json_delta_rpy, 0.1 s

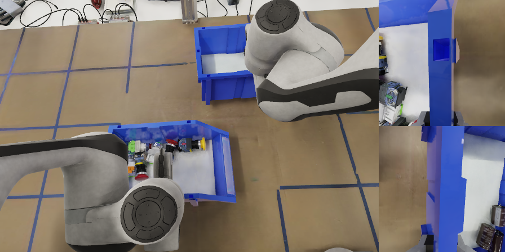R 516 -197 176, 25 -11 -96, 97 6 25, 7. L 197 60 155, 21 6 -98, -98 1 -21, 7. Camera 112 -24 752, 41 4 -91, -3 -100 -5

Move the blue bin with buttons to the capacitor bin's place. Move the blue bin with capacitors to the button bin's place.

{"right": {"position": {"x": -6.6, "y": 23.1, "z": -0.1}, "grip": 0.00}, "left": {"position": {"x": -9.0, "y": -10.6, "z": -0.1}, "rotation": {"roll": 0.0, "pitch": 0.1, "yaw": -0.3}, "grip": 0.00}}
